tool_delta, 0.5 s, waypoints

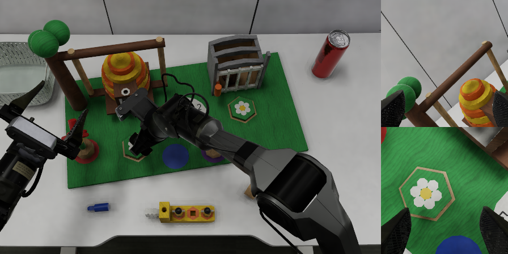R -101 813 348, -33 92 22, 63 4 78, 65. L -234 600 320, 36 11 93, 77 53 -36, 81. Camera 889, 0 91 41, 100 0 0

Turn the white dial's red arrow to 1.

R483574493474498594490 L500500500500500500501
